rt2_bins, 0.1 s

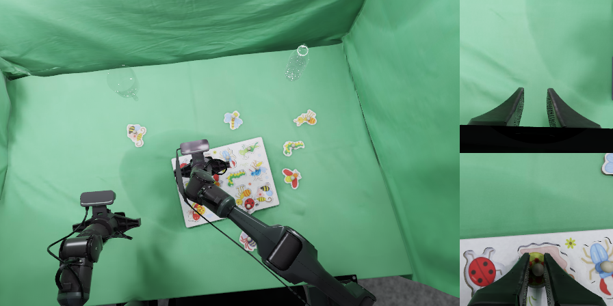R 428 59 23, 44 -2 -90, 7 -100 6, 11. L 279 301 123, 24 1 -97, -1 -100 -1, 28. Camera 251 -7 1037, 19 -2 -98, -10 -100 0

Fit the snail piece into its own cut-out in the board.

0 128 128 128 131 125 128 255 128 128 128 128 128 128 182
